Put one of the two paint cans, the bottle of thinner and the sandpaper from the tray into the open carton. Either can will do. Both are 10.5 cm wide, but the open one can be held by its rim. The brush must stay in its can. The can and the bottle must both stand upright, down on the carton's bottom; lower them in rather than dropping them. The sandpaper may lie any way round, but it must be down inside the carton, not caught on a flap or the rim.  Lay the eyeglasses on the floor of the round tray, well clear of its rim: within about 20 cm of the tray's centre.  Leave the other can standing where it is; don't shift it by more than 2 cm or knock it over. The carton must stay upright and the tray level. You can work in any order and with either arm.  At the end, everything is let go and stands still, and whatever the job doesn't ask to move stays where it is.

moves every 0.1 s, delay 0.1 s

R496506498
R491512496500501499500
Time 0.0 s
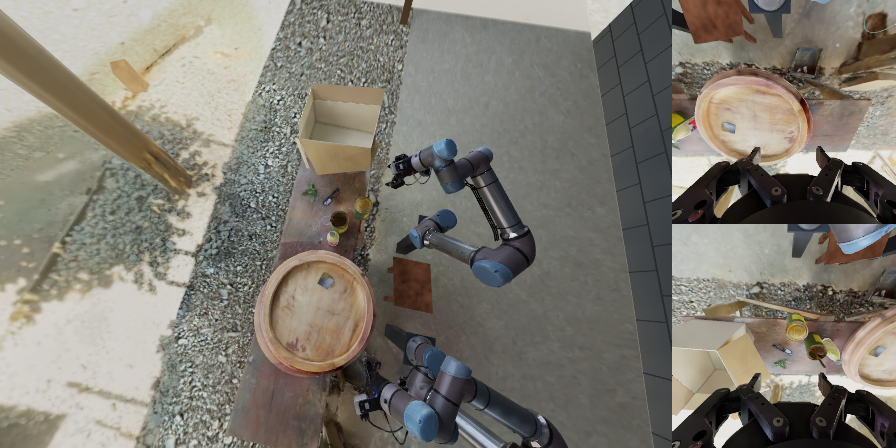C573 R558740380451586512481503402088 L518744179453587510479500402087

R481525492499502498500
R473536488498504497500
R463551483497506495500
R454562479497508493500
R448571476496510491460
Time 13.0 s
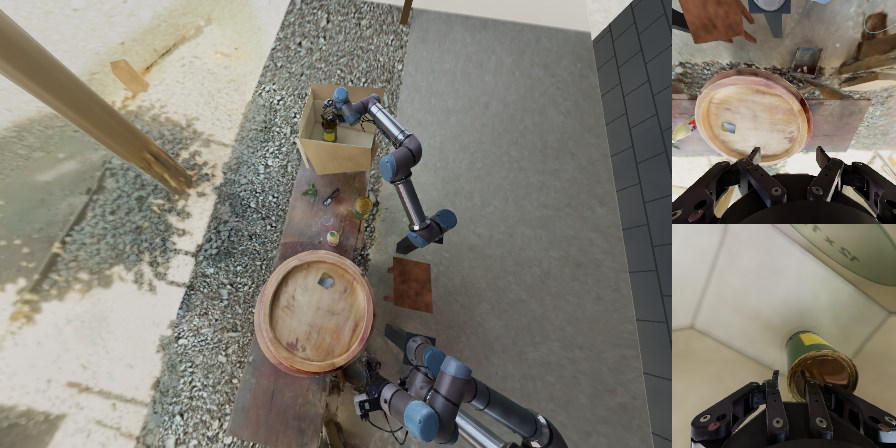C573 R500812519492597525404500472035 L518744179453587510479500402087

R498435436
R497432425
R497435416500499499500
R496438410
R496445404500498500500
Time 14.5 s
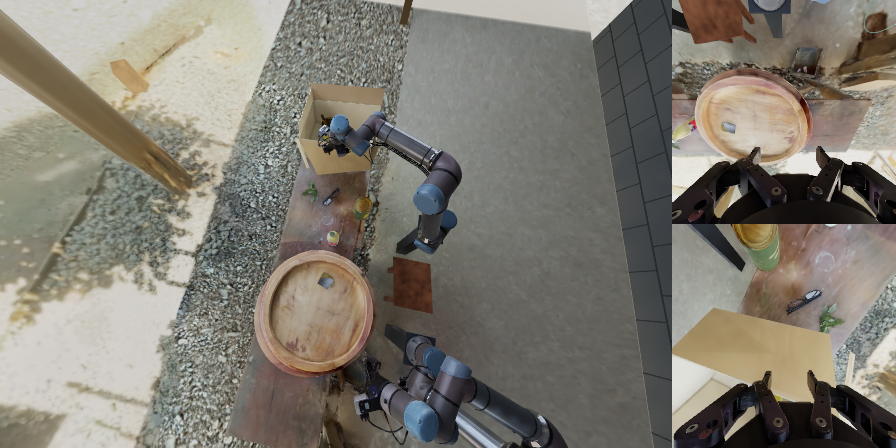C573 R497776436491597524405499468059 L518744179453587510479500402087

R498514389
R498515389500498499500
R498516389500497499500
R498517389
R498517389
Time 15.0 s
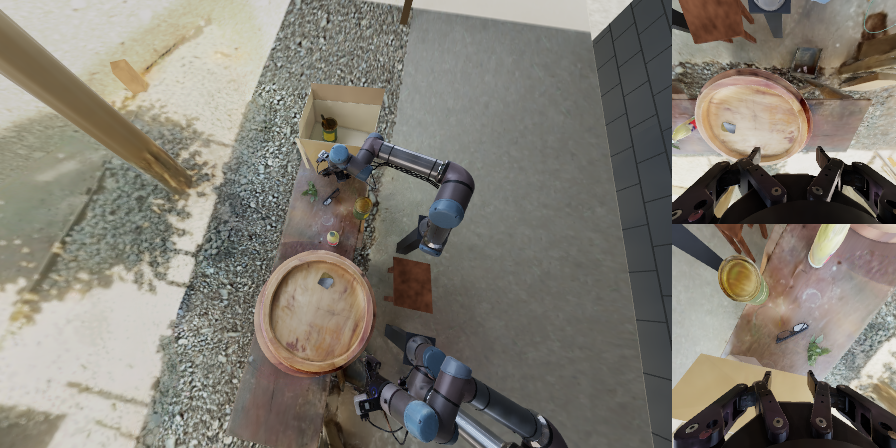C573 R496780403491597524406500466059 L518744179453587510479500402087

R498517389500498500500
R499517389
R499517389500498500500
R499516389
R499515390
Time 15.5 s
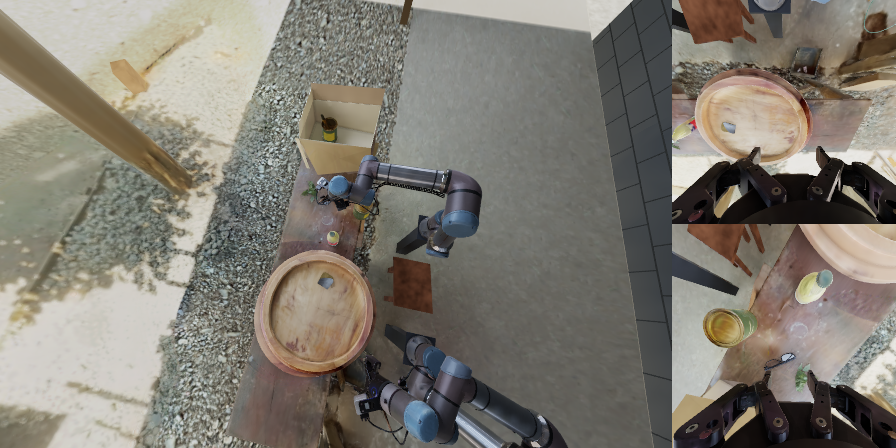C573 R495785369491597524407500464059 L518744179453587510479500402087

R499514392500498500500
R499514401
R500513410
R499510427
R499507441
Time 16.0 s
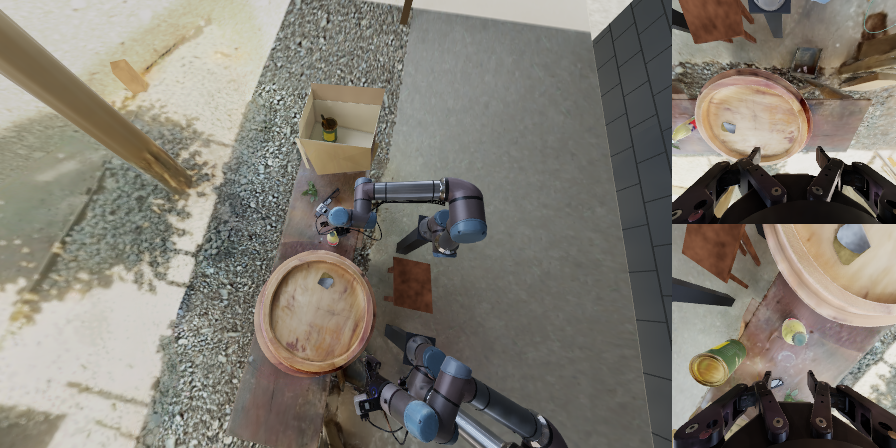C573 R495789338490597523407500462059 L518744179453587510479500402087

R499505457
R499504469
R499503481
R499502489
R499501494
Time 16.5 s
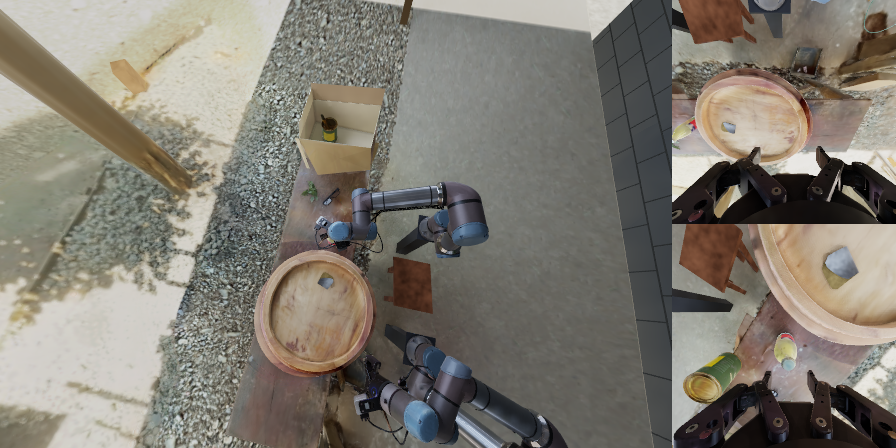C573 R494790325490597523407500462059 L518744179453587510479500402087

R499501497
hold
hold
hold
hold
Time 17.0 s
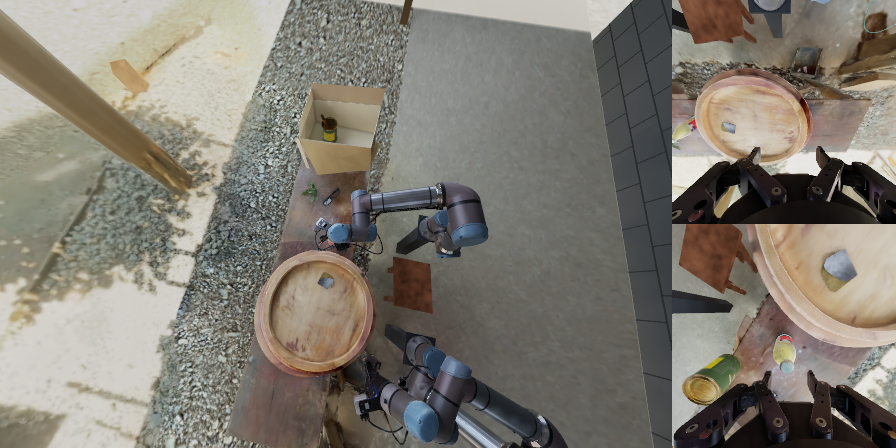C573 R494790324490597524407500462059 L518744179453587510479500402087

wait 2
R500507503
R499515506
R498528508
R498538510
R498539510
R498538509
R498531507
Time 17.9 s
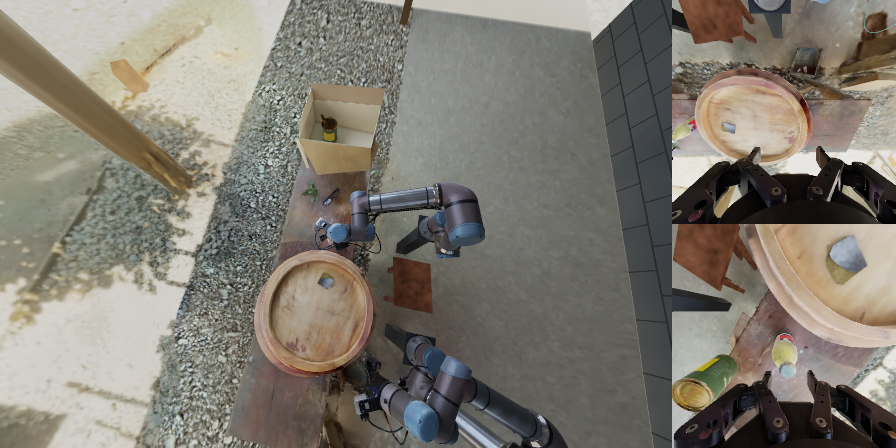C573 R493798326490597524407500462059 L518744179453587510479500402087

R499525505
R499517503500500500460
R500510502500500500460
R500505501500500500460
R501502500
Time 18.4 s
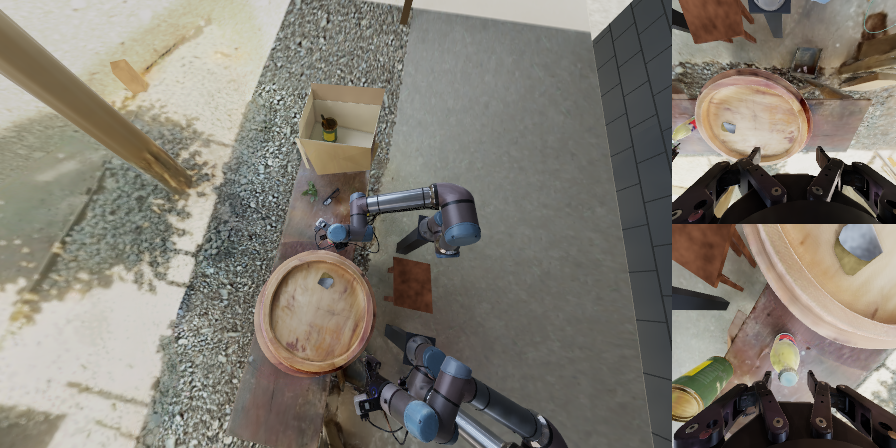C573 R493805328490597524407500462053 L518744179453587510479500402087

R501500500500500500460
R501498500500500500469
R501492501500500500470
R501486502500500500470
R502478509
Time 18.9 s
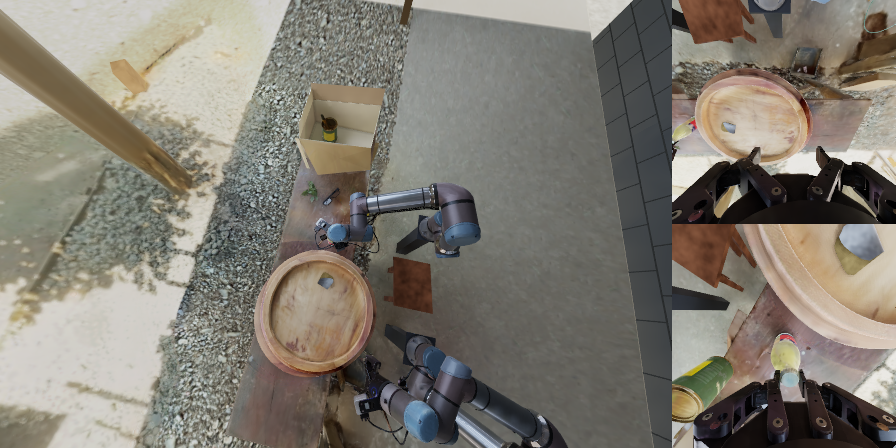C573 R493805328490597524407500462031 L518744179453587510479500402087

R502471516
R503471521
R504473524
R503480518
R502486512
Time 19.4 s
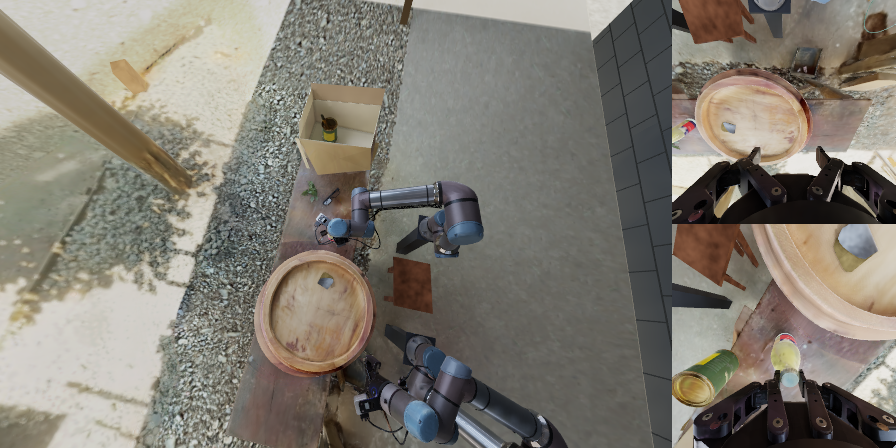C573 R494798333490597524407500462031 L518744179453587510479500402087

R501491507
R500494503
R500496501
R500497500
hold
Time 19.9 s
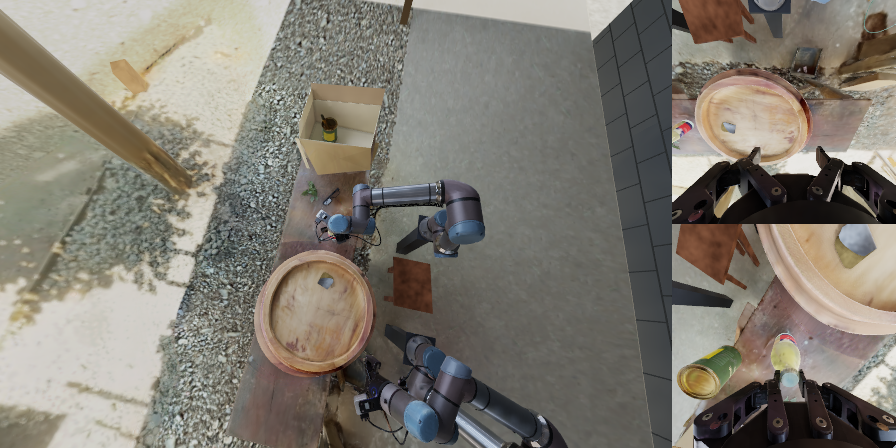C573 R494795335490597524407500462031 L518744179453587510479500402087

hold
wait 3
R501498505
R501495510
R503487524
R506480536
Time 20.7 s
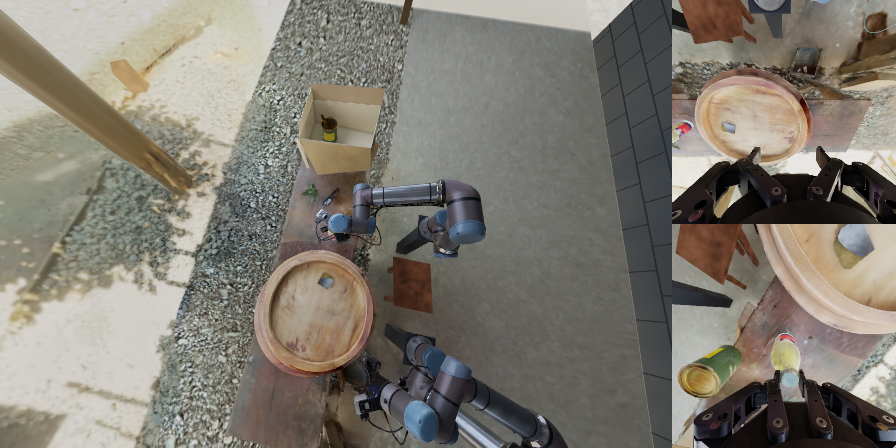C573 R494794336490597524407500462031 L518744179453587510479500402087

R508470552
R510462565
R512456575
R513452582
R514449585
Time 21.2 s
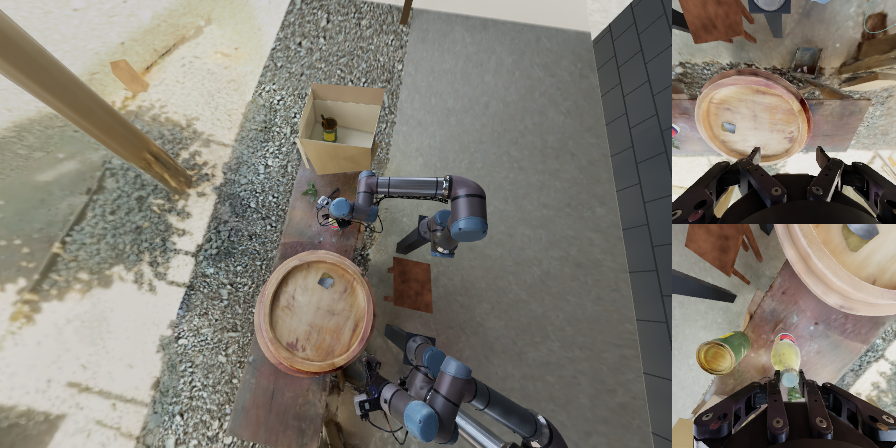C573 R496785352490597524407500462031 L518744179453587510479500402087

R514448587
R514447587
R515447588
R515447588
R515448588
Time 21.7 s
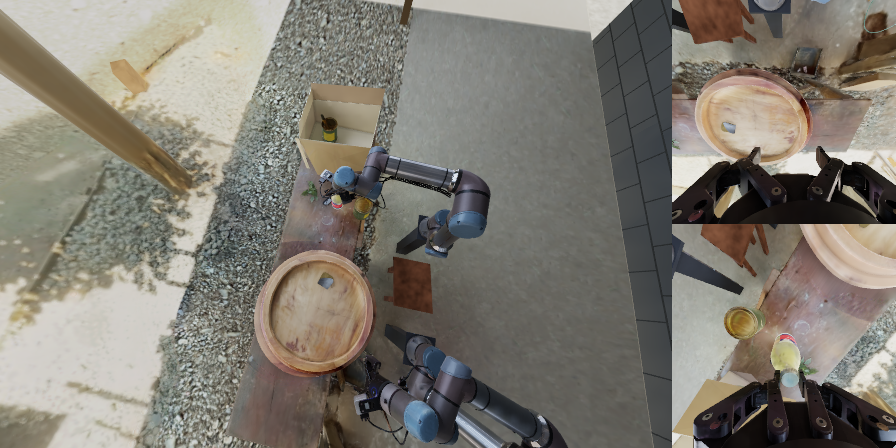C573 R500769378490597524407500462031 L518744179453587510479500402087

R515448588
R515448588
R515450589
R515451589
R515452590
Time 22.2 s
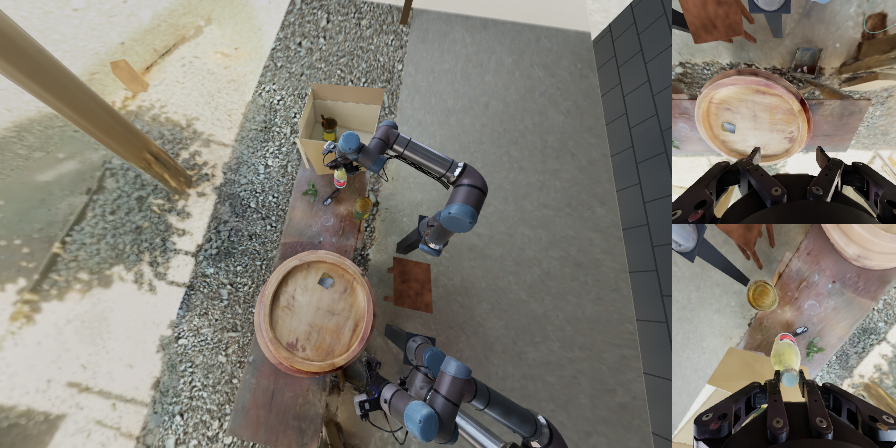C573 R504753404490597524407499462031 L518744179453587510479500402087

R515453590
R516456591500501500490
R516458592
R517464594
R518468596
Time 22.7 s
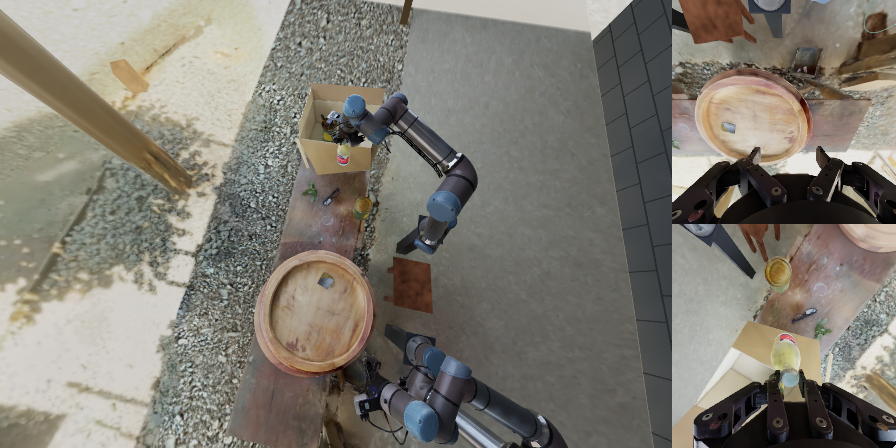C573 R509739431490597524407499463031 L518744179453587510479500402087

R520479598
R522489599
R524506597
R526520595
R526537589
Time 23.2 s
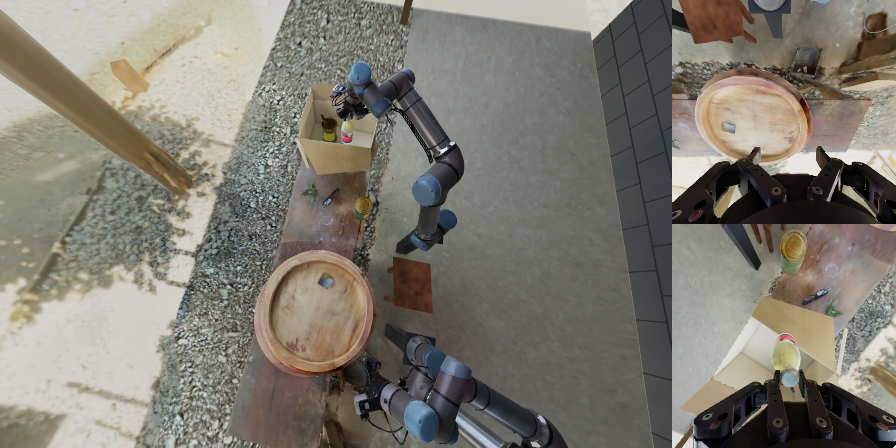C573 R514733460490597524407499463031 L518744179453587510479500402087

R526549585500501499490
R526561577
R526571571
R526579564
R525584559
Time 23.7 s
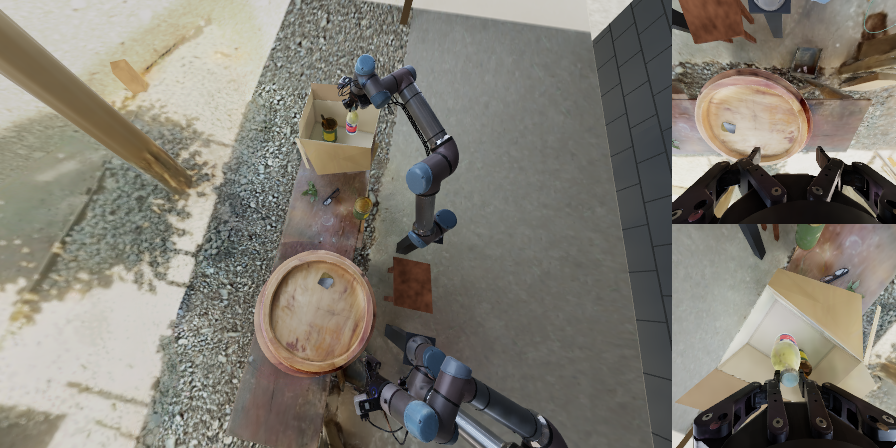C573 R522747485490596524407500464031 L518744179453587510479500402087

R524588554
R524590550
R523592546
R523594543
R521591539
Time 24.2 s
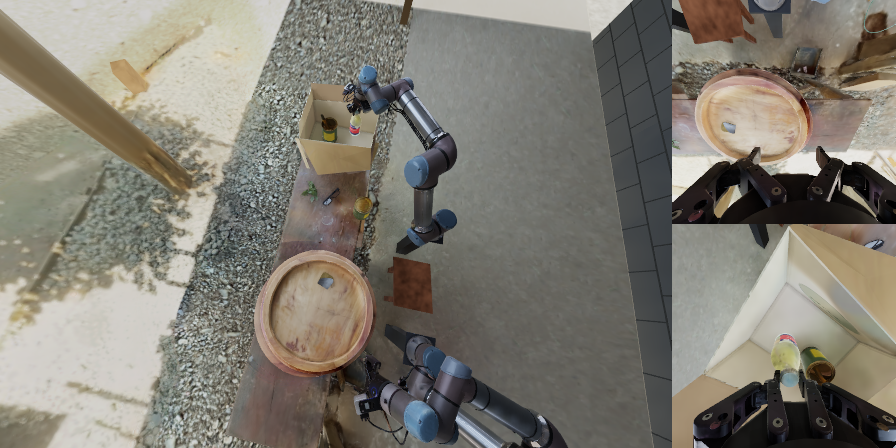C573 R529772502491597524407500464031 L518744179453587510479500402087

R520587535
R516574528
R513563522
R509547514
R506535509
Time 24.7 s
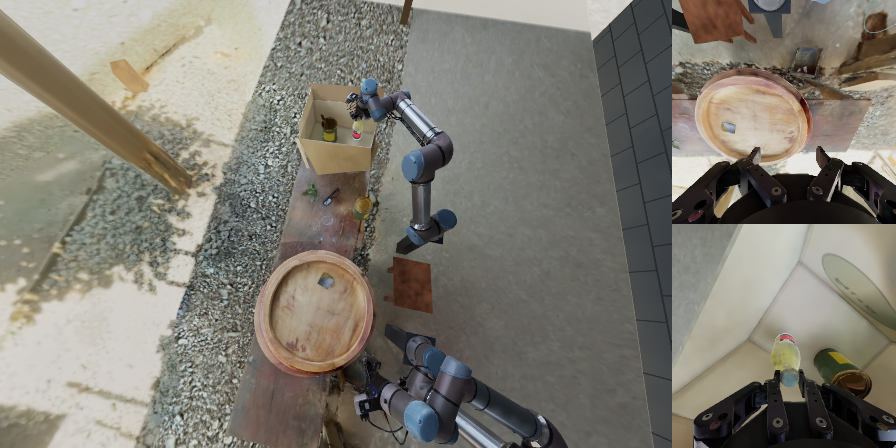C573 R534796512491597525407500464031 L518744179453587510479500402087

R504525505
R503519502
R502514501
R501510500
R501507500499500500528
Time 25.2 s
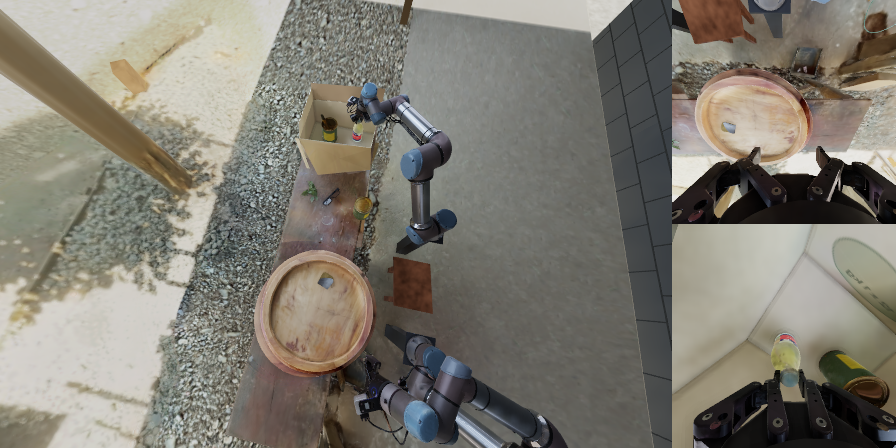C573 R535802513491597525407500464031 L518744179453587510479500402087

R501505500499500500528
R501504500499500500528
R501503500499500500528
R501503500500500500526
R500502499500500500508
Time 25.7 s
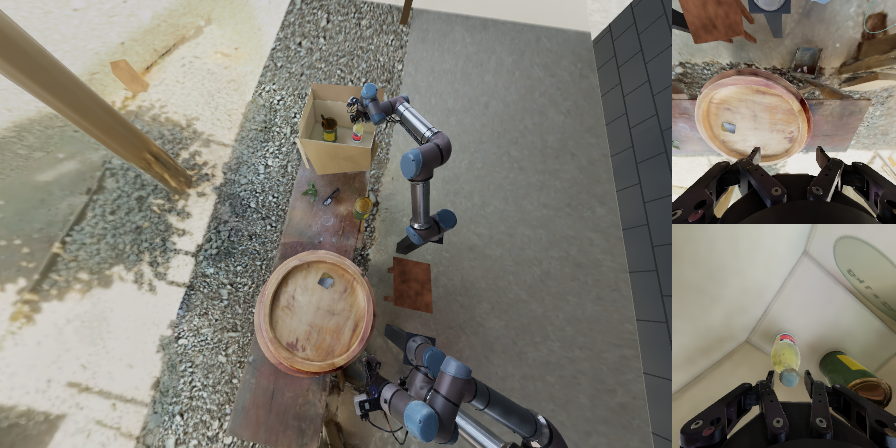C573 R535803513491597524407500464054 L518744179453587510479500402087

hold
hold
hold
hold
hold
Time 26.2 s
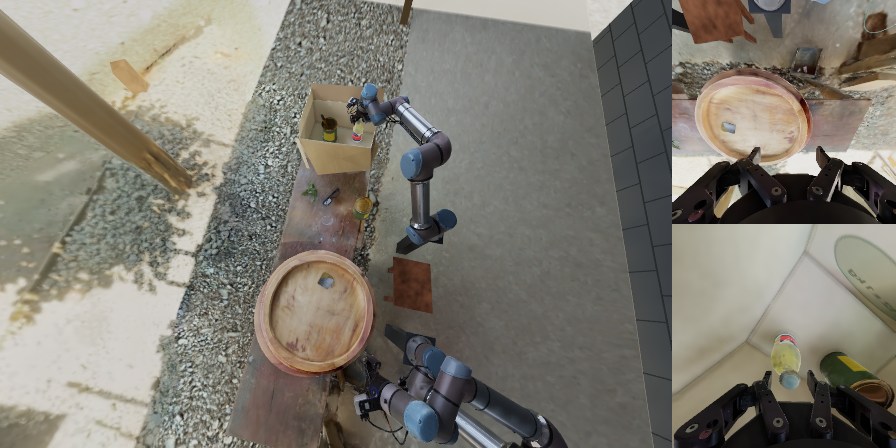C573 R535804513491597524407500464059 L518744179453587510479500402087

hold
R500492499
R501485499
R499473492
R497461485
R489450468500498500500
R483443453499495500500
R476442437499488499500
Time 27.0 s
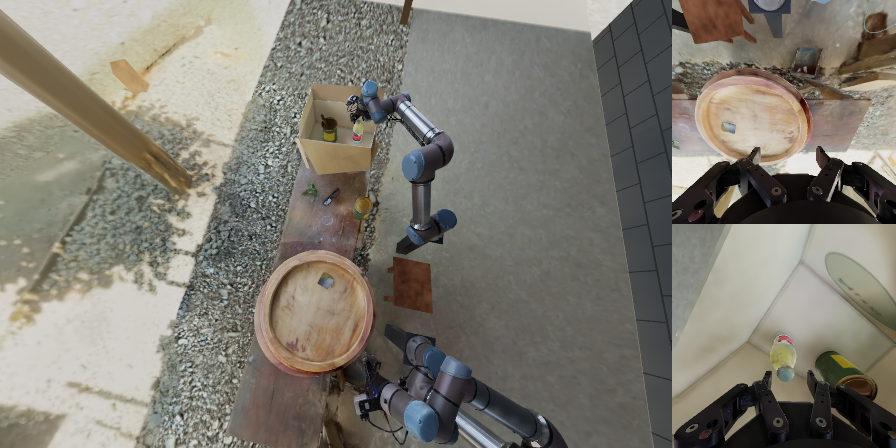C573 R534798510491597524407500464059 L518744179453587510479500402087

R472444425498482498500
R469453414497475498500
R467460407497470498500
R465468403496465497500
R465475400496462497500
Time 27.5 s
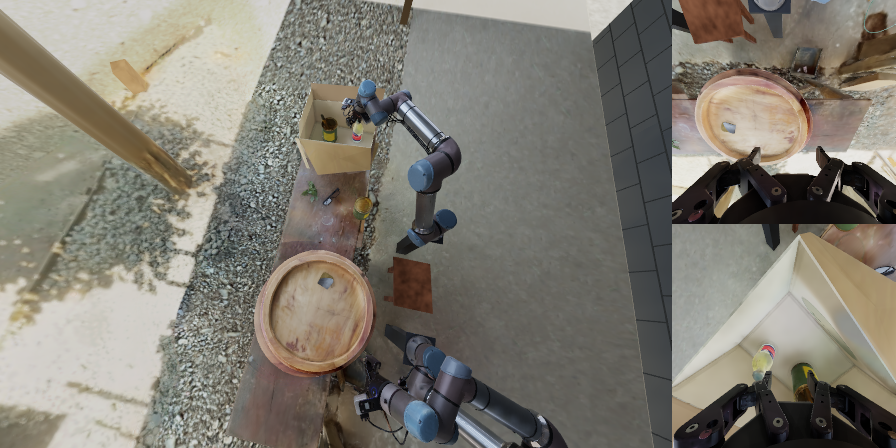C573 R525780487488597520416500446059 L518744179453587510479500402087

R465483398496458497500
R465489397496456497500
R464497396495454496500
R464504396495452496500
R464514398495451496500
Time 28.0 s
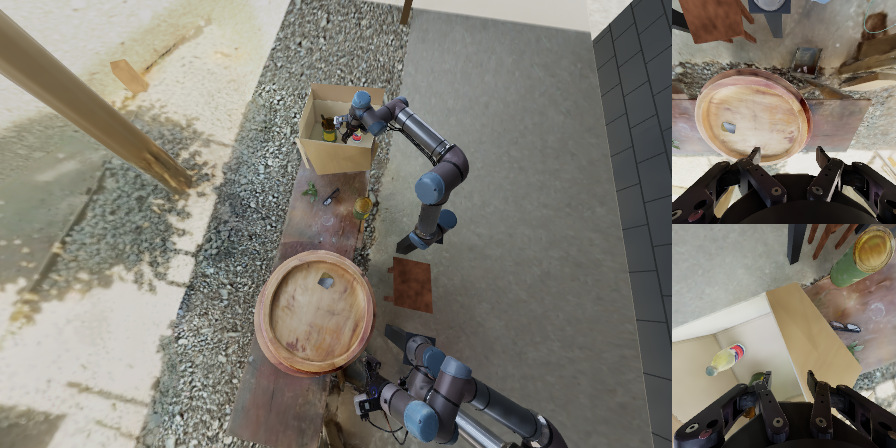C573 R514775456485598510447500415059 L518744179453587510479500402087

R464522399495450496500
R464532403495450496500
R464540405495451496500
R464550410495452496500
R465559415495453496500
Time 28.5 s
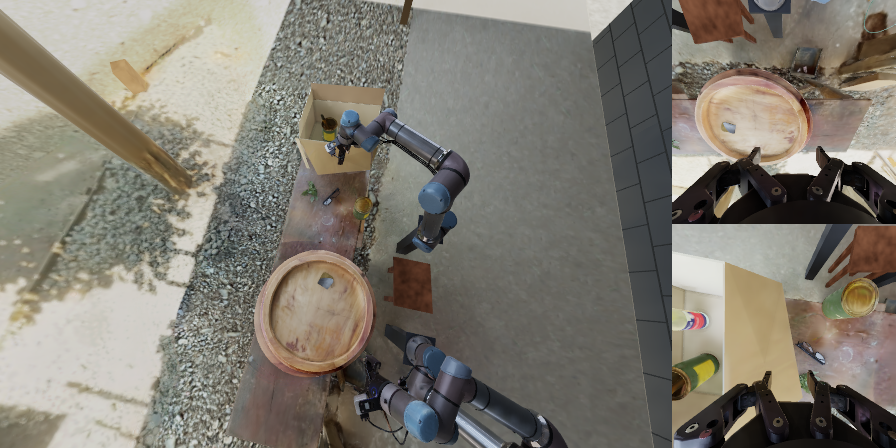C573 R503782426487599497496497400059 L518744179453587510479500402087

R465567421495454496500
R466573426495456497500
R468578433496460497500
R469581438496463497500
R473577448497469497500
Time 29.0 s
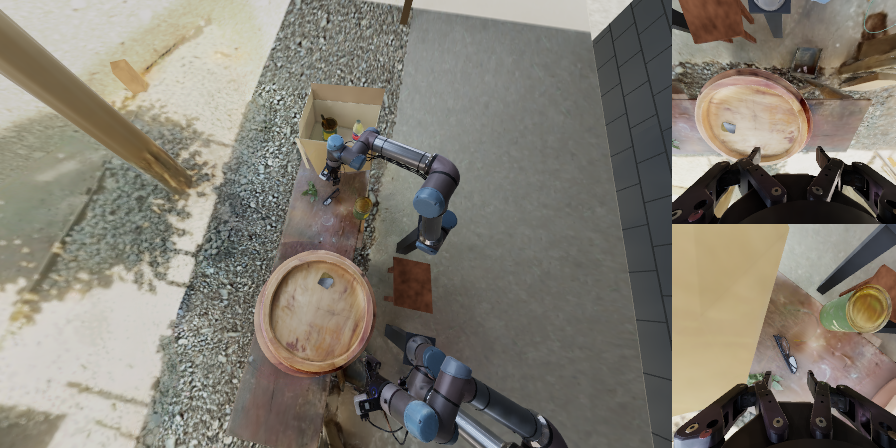C573 R493801403494599488541492409059 L518744179453587510479500402087

R476572455497474498500
R481560466498480498500
R485550474498485499500
R489538481499490499500
R492529487499493499500
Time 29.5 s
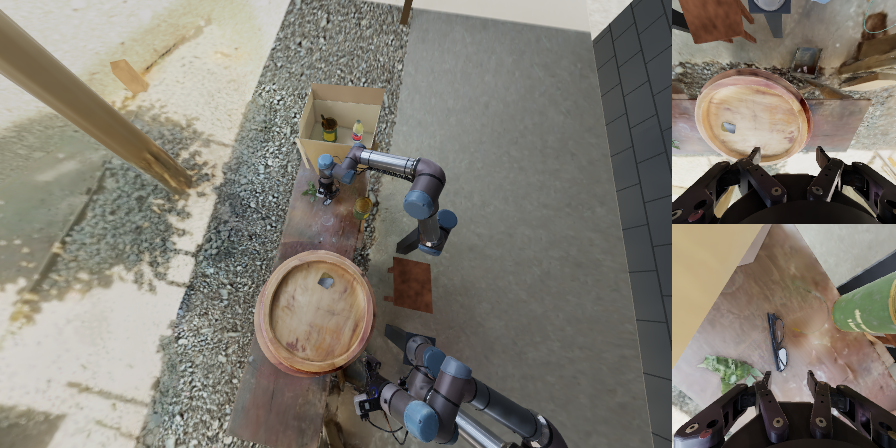C573 R486821390500599485563489423059 L518744179453587510479500402087

R495519491499495499500
R497512495
R499507497
R499504499
R499502500
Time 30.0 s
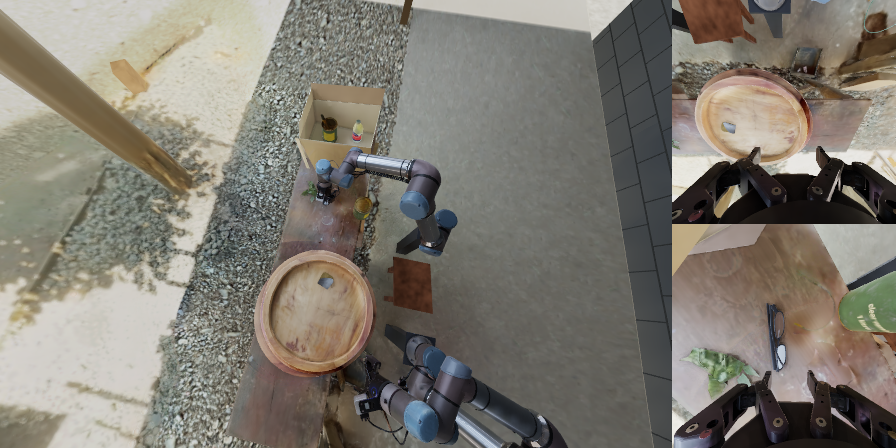C573 R484826388501599484567487427059 L518744179453587510479500402087

hold
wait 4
R500509502
R499517504500498500500
R497531507500496500500
R497543508500494500500
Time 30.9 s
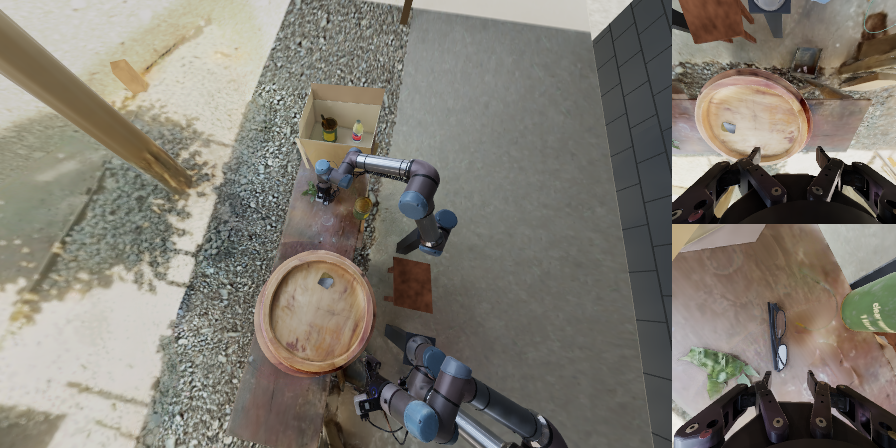C573 R484828388502599484567487427059 L518744179453587510479500402087

R497545508500494500500
R498544506500496500500
R500536504
R500529502
R501519501
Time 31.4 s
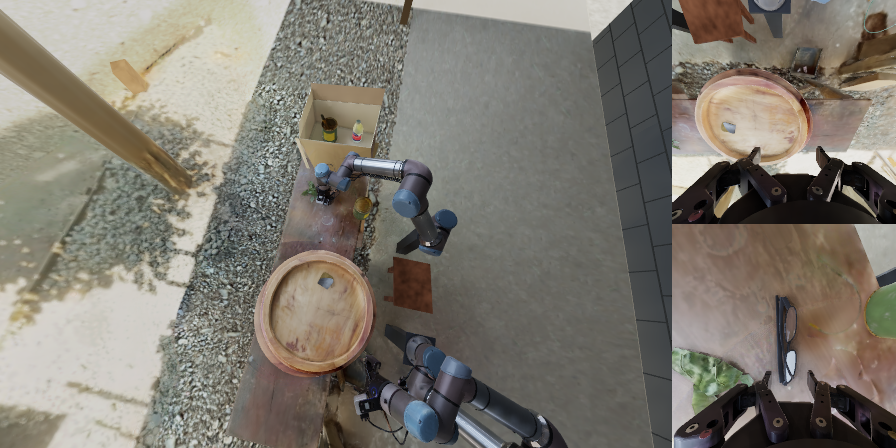C573 R483840390502599484571487431059 L518744179453587510479500402087

R501512501
R501507501500500500460
R501503501500500500460
R502502500500500500460
R501500500
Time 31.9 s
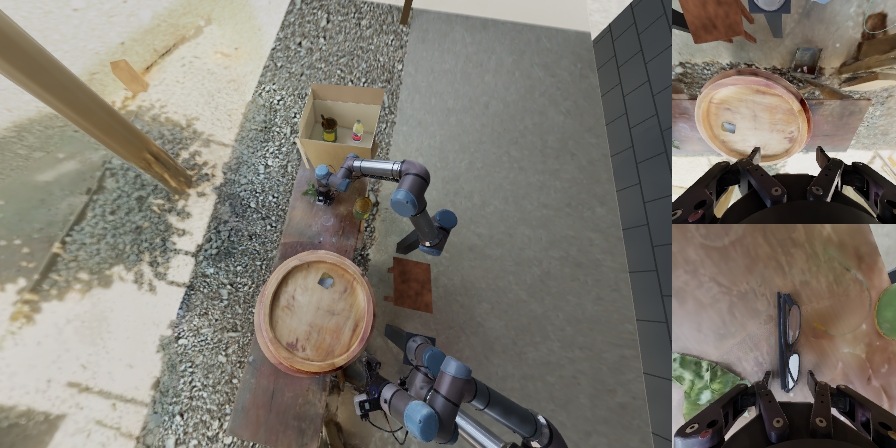C573 R483844390502599484571487431053 L518744179453587510479500402087

R501500500500500500460
R501499500500500500469
R500492500500500500471
R500485500500500500471
R500476495500500500471
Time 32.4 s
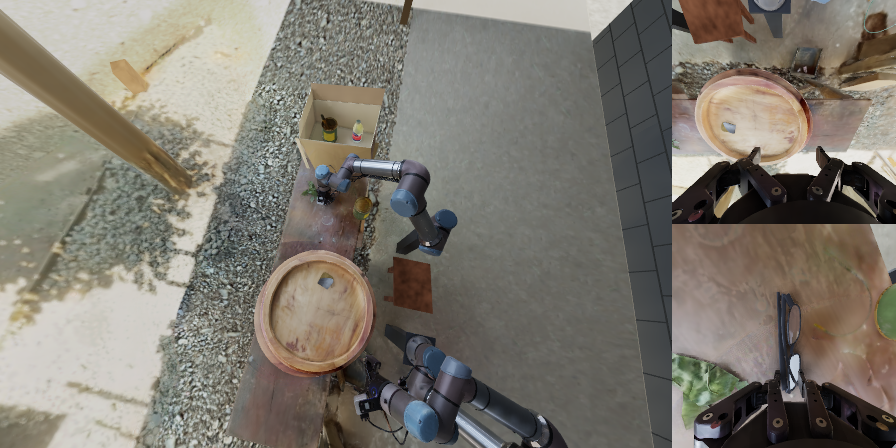C573 R483844390502599484571487431030 L518744179453587510479500402087

R498467490
R496466484
R496467480
R496475483
R497482488
